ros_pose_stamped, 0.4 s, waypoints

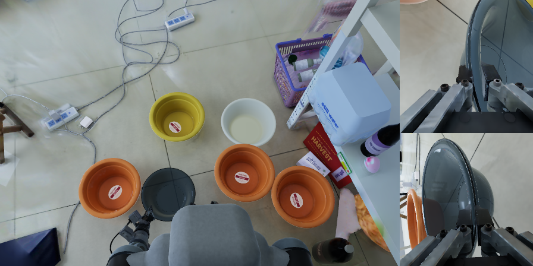R 296 50 101, 62 53 -58, -27 -55 -79, 4. L 293 251 80, 76 -9 -65, 41 -70 59, 9. Camera -6 25 1576, 42 -2 -91, -4 -100 0
right_pose: {position: {x: 0.2960, y: 0.0505, z: 0.1011}, orientation: {x: -0.848, y: 0.267, z: -0.241, w: 0.390}}
right_gripper: {position: 0.0044}
left_pose: {position: {x: 0.2929, y: 0.2509, z: 0.0798}, orientation: {x: 0.843, y: 0.334, z: 0.370, w: 0.202}}
left_gripper: {position: 0.0091}

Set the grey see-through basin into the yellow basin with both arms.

right_pose: {position: {x: 0.3277, y: 0.0485, z: 0.1908}, orientation: {x: -0.847, y: 0.268, z: -0.242, w: 0.391}}
right_gripper: {position: 0.0000}
left_pose: {position: {x: 0.3248, y: 0.2476, z: 0.1685}, orientation: {x: 0.846, y: 0.331, z: 0.365, w: 0.202}}
left_gripper: {position: 0.0000}
